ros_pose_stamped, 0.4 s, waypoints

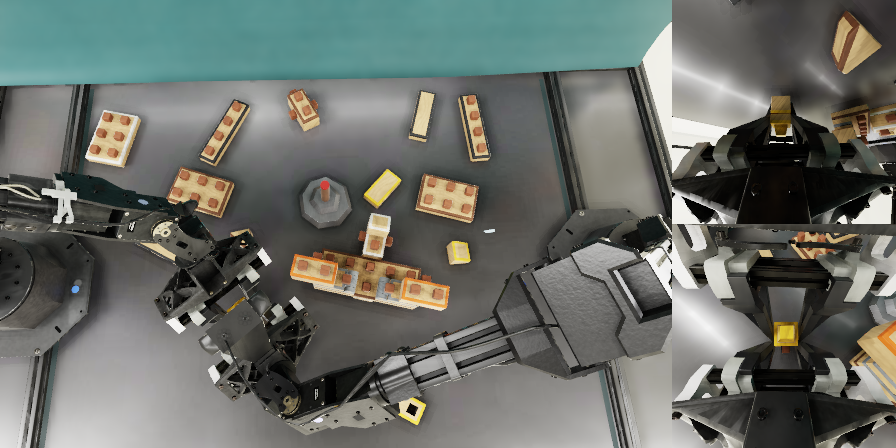R -59 115 27, 56 44 -70, 63 -78 1, 30. L -45 124 55, -39 -26 -88, 62 -78 -4, 31. Camera -120 -7 704, 29 -2 -96, -3 -100 1
right_pose: {position: {x: -0.0588, y: 0.1146, z: 0.0268}, orientation: {x: -0.870, y: -0.307, z: -0.366, w: 0.125}}
right_gripper: {position: 0.0303}
left_pose: {position: {x: -0.0453, y: 0.1243, z: 0.0545}, orientation: {x: 0.916, y: 0.323, z: -0.232, w: 0.061}}
left_gripper: {position: 0.0305}

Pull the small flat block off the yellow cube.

right_pose: {position: {x: -0.0614, y: 0.1126, z: 0.0209}, orientation: {x: -0.871, y: -0.309, z: -0.362, w: 0.122}}
right_gripper: {position: 0.0000}
left_pose: {position: {x: -0.0456, y: 0.1223, z: 0.0624}, orientation: {x: 0.913, y: 0.320, z: -0.243, w: 0.068}}
left_gripper: {position: 0.0000}
